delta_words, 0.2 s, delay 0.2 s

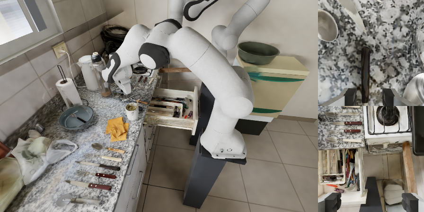R 112 401 1147, 0 100 -1, 23 1 97, 75. L -255 663 896, 1 100 -1, 60 -2 -80, 31. Camera 694, 0 67 75, 100 0 0

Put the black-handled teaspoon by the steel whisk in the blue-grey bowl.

R right 0 open 2 L left 1 down 18 away 7 ccw 1 tipleft 1 open 3
